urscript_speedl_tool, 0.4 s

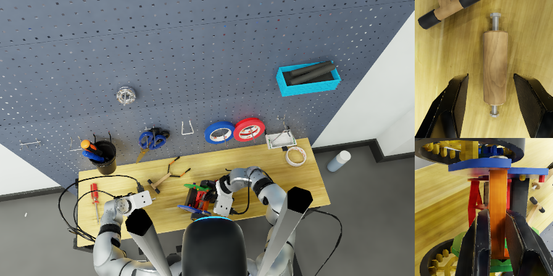R 9 1008 247, -57 79 -22, -82 -54 20, 13. L -245 1093 258, 24 91 34, 34 25 -91, 41. Camera 1128, 1 90 43, 100 -1 0

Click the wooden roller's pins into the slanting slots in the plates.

speedl(in_tool([0.000, 0.000, 0.000, 0.00, 0.00, 0.00]), a=5) # right
rq_move(255) # right
speedl(in_tool([0.002, -0.001, 0.029, 0.02, 0.00, 0.00]), a=5) # left
rq_move(139) # left
